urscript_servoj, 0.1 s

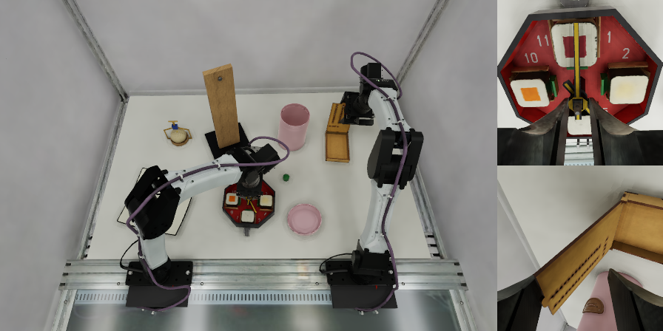R joints -6 131 119 -55 0 90, 539 -317 114, 38 -4 -92, -92 9 -39, 61. L joints -52 106 79 -52 -13 -43, 232 28 84, 27 -1 -96, -12 -99 -2, 21. Camera -160 2 970, 49 3 -87, 0 -100 -3
servoj([-0.1003, 2.2899, 2.0691, -0.9663, -0.0028, 1.5697]) # right
rq_move(74) # right
servoj([-0.9123, 1.8571, 1.3814, -0.9086, -0.2255, -0.7591]) # left
rq_move(194) # left

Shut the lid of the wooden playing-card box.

servoj([-0.1000, 2.1907, 1.9697, -0.9023, -0.0071, 1.5719]) # right
rq_move(72) # right
rq_move(255) # left
